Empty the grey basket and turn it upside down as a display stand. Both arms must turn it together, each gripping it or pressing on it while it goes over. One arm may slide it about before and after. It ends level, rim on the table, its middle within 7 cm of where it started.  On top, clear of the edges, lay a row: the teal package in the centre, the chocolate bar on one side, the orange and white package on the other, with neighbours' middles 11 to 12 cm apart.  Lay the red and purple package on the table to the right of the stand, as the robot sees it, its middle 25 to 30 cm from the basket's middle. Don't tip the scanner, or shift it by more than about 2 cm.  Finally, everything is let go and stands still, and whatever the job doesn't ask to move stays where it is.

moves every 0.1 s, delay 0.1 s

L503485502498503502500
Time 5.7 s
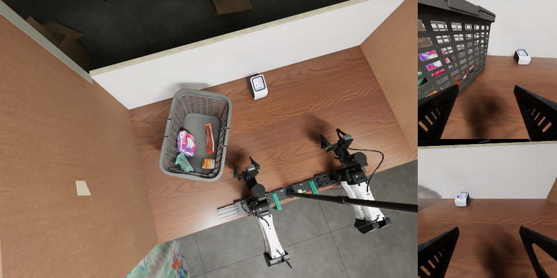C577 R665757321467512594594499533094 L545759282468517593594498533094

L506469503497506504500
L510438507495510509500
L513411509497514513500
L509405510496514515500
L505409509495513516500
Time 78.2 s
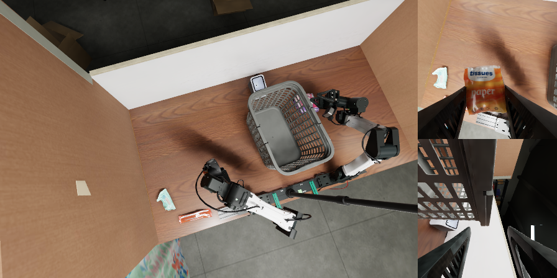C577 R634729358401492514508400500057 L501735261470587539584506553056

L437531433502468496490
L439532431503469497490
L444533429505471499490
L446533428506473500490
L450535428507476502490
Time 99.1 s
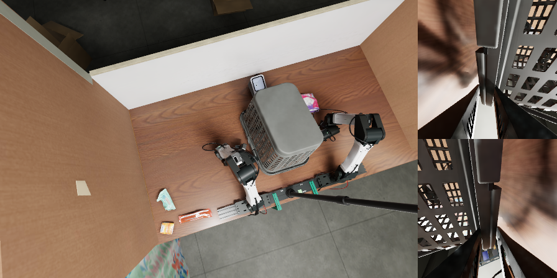C577 R642783306414524455530595494024 L572784285597525506523405523024

L504497504
L504497503
L504498502
L504498502
L504498501
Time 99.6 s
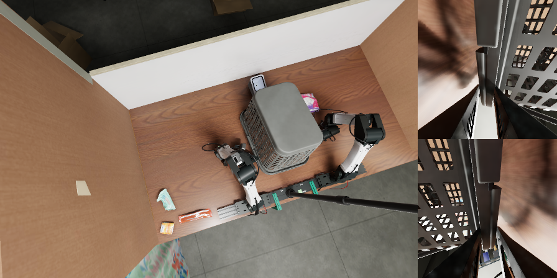C577 R642783307413523456529596494024 L572784286597524508522405523024

R501500498 L504498501
R501501498 L504498501
R501501498 L504498501
R501501497 L504498501
R501501497 L504499500
R501501497 L504499500
R501501497 L504499500
R501505497502498498490 L504503500501502501490
R501509497502498497490 L504507500501502502490
R502512497502498496514 L503509499500502503514
R503513495502497494505 L503510496498503504505
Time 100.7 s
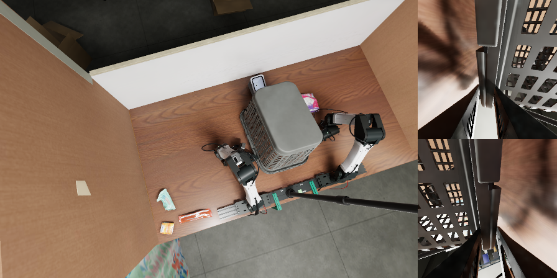C577 R641784308412524458528596494024 L572784288596525512522405522024

R508512493501496493526 L501509491497505505527
R514513489500492489519 L497513483496511509520
R523513488501490488511 L491513476496514511511
R531512488502489488500 L483512473497515512500
R542504491502488488500 L473505469498516512500
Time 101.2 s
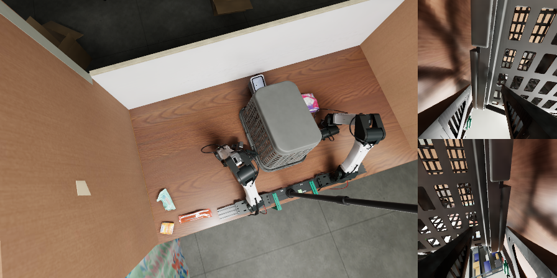C577 R641784312409521466526596491051 L570783291595521522515405526051

R548497491503485488500 L467499467500519513500
R542495493514482489500 L468497463503520520500
R534493492523480489500 L472497460505520526500
R526495488527479489508 L473498456503518531500
R523497488527479489508 L471502453499514534500
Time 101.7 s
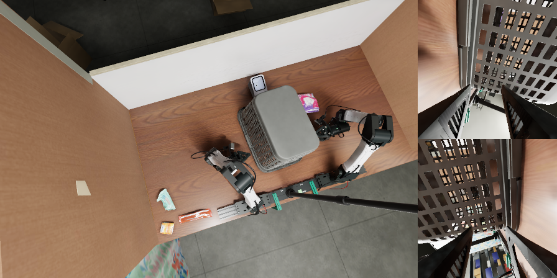C577 R650776317407523472525597494053 L557775289591527531520405524051

R521505487524479488508 L467511448493509536505
R520510488523479488505 L464516445487505537505
R520512488522479487507 L458523441482500540505
R519514489523479487505 L453527438478495542500
R519515489524479486506 L450531435473489541500
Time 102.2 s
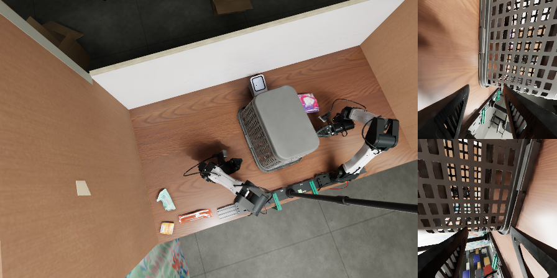C577 R651772319407528475524595519066 L541770280568556548551417524057

R518516490524479486505 L448532433470484539500
R517516490524478486507 L448533431467480536500
R516517491524477485505 L447532430466476533500
R515518493529475485506 L447530427466472530506
R515519495534474485500 L447528425466469528506
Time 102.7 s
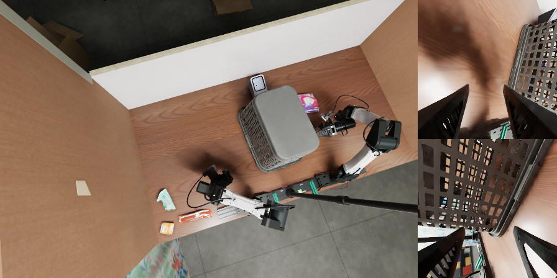C577 R652772322409533477521588543076 L520773264518580557566447553059

R514519495535473485506 L450524422466466526505
R514519496534474485505 L452520420467463524500
R513520498535473485507 L455517417469461522500
R513521500535473484505 L458514415471458521500
R512521501536473484506 L467513416473459517500
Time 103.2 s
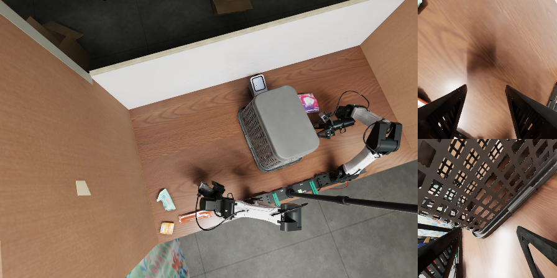C577 R650773324411540478512568573085 L503774248470584546550473582065

R513521502536473483505 L475512418475459514500
R512521503534475483500 L482512421477460511505
R512521504532476483500 L488512423479461509505
R510523507532476484500 L494511426481462509500
R508524510533476484500 L499509429482463508500
